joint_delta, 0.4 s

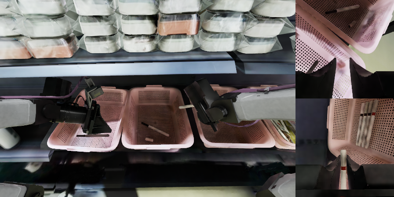R joints 33 81 41 -17 59 116, 340 -242 124, 71 -56 -43, -58 -10 -81, 11. L joints -8 74 34 -11 51 20, 250 152 98, 29 -82 -49, -79 -50 35, 25. Camera -94 5 532, 76 0 -65, -1 -100 -1

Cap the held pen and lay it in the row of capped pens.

R356442426578442410489 L526498513440461702501
